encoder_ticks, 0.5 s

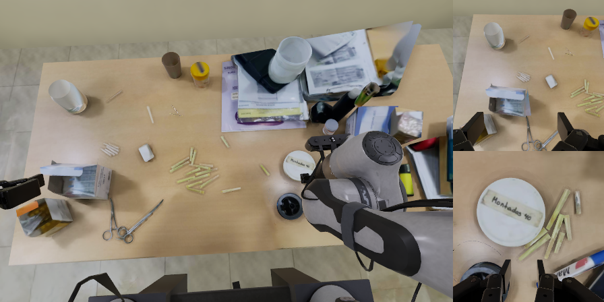R joints -8 -6 10 -163 3 158 -2, 368 -293 70, 2 0 -100, 2 -100 0, 36. L joints 5 -65 7 -162 2 126 8, 347 364 388, 49 -1 -87, 0 -100 1, 88. Camera 235 -11 839, 31 -2 -95, -6 -100 0
1957,1983,2166,194,2079,3850,2022,36,2105,1312,2128,205,2066,3486,2135,88

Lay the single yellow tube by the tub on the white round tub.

2018,2073,2224,299,2036,3820,1993,36,2105,1312,2128,205,2066,3486,2135,88
